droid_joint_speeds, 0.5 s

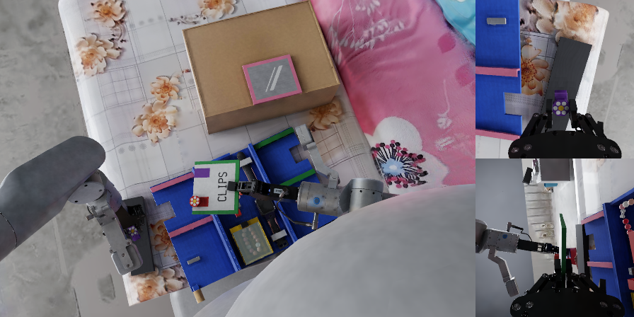R joints 2 41 -59 -90 107 9 18, 304 2 150, 47 85 -26, -9 -25 -97, 5. L joints -72 40 121 -81 21 -36 -49, 298 232 79, -28 -4 -96, -13 99 0, 21. Camera 130 51 1026, 25 -8 -96, -31 -95 0

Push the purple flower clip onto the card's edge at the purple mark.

[0.00, 0.00, 0.00, 0.00, 0.00, 0.00, 0.00, 1.00, 0.04, -0.06, -0.17, 0.25, -0.82, 0.35, -0.19, 1.00]
